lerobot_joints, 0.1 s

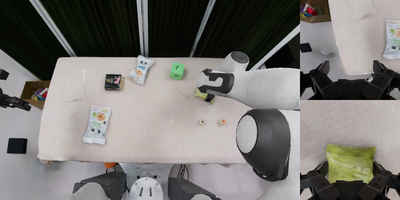R joints -3 34 -2 -117 3 148 59, 576 -302 11, -5 2 -100, -93 37 5, 85. L joints 9 -20 29 -143 12 125 -13, 336 523 267, 1 1 -100, -4 -100 -1, 85. Camera 192 1 853, 35 3 -94, 9 -100 0
{"right_j1.pos": -3.2, "right_j2.pos": 33.7, "right_j3.pos": -1.9, "right_j4.pos": -117.3, "right_j5.pos": 3.5, "right_j6.pos": 148.3, "right_j7.pos": 58.6, "right_grip.pos": 100, "left_j1.pos": 9.3, "left_j2.pos": -20.2, "left_j3.pos": 28.6, "left_j4.pos": -143.0, "left_j5.pos": 12.1, "left_j6.pos": 124.9, "left_j7.pos": -13.1, "left_grip.pos": 100}

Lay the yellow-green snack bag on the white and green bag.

{"right_j1.pos": -3.1, "right_j2.pos": 33.7, "right_j3.pos": -1.9, "right_j4.pos": -117.3, "right_j5.pos": 3.5, "right_j6.pos": 148.4, "right_j7.pos": 58.6, "right_grip.pos": 100, "left_j1.pos": 9.3, "left_j2.pos": -20.2, "left_j3.pos": 28.6, "left_j4.pos": -143.0, "left_j5.pos": 12.1, "left_j6.pos": 124.9, "left_j7.pos": -13.1, "left_grip.pos": 100}
